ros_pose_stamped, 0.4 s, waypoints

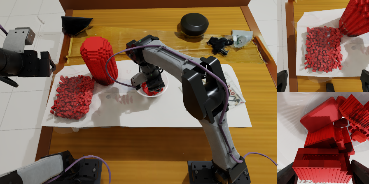R 358 -54 64, 3 -28 -96, 97 24 -4, 63. L 277 326 308, 47 1 -88, 2 -100 0, 90. Camera -1 0 700, 44 4 -89, 2 -100 -4
right_pose: {position: {x: 0.3576, y: -0.0536, z: 0.0637}, orientation: {x: 0.608, y: 0.781, z: -0.103, w: 0.098}}
right_gripper: {position: 0.0635}
left_pose: {position: {x: 0.2775, y: 0.3265, z: 0.3078}, orientation: {x: -0.970, y: -0.012, z: -0.243, w: 0.002}}
left_gripper: {position: 0.0896}

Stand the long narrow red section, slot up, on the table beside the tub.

right_pose: {position: {x: 0.3589, y: -0.0512, z: 0.1086}, orientation: {x: 0.610, y: 0.780, z: -0.097, w: 0.103}}
right_gripper: {position: 0.0571}
